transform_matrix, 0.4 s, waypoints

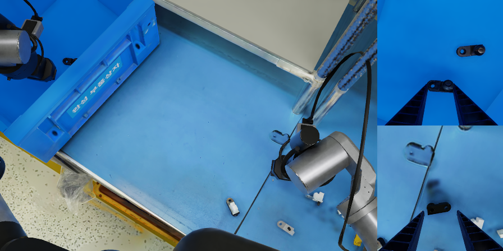R 373 -147 33, 14 2 -99, 17 -99 0, 59. L 416 532 37, 22 3 -97, 14 -99 0, 45. Camera 121 34 1132, 25 9 -96, 32 -95 0
right matrix: 0.975 0.171 0.141 0.373 0.170 -0.985 0.025 -0.147 0.143 0.000 -0.990 0.033; gripper: 0.059
left matrix: 0.966 0.136 0.220 0.416 0.132 -0.991 0.032 0.532 0.222 -0.002 -0.975 0.037; gripper: 0.045

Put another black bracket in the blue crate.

right matrix: 0.975 0.174 0.137 0.372 0.172 -0.985 0.024 -0.146 0.139 0.001 -0.990 0.012; gripper: 0.060
left gripper: 0.000
